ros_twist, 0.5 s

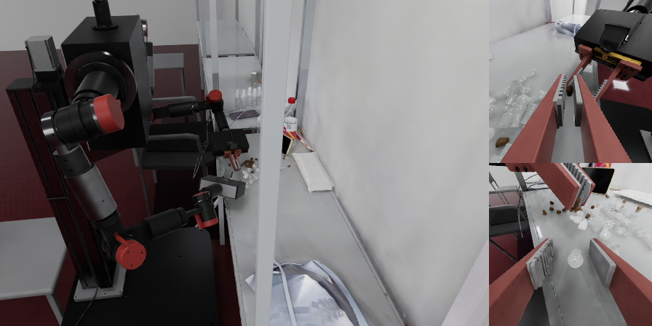R 343 14 29, 42 79 -44, 88 -47 0, 39. L 361 48 70, 16 -90 -41, -98 -19 6, 7. Camera 218 -1068 844, 13 82 -56, 99 -15 0

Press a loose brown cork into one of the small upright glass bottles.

right_twist: {linear: {x: -0.001, y: -0.005, z: -0.006}, angular: {x: 0.27, y: -0.15, z: -0.01}}
right_gripper: {position: 0.040}
left_twist: {linear: {x: -0.013, y: -0.030, z: 0.001}, angular: {x: -0.15, y: -0.11, z: -0.04}}
left_gripper: {position: 0.001}
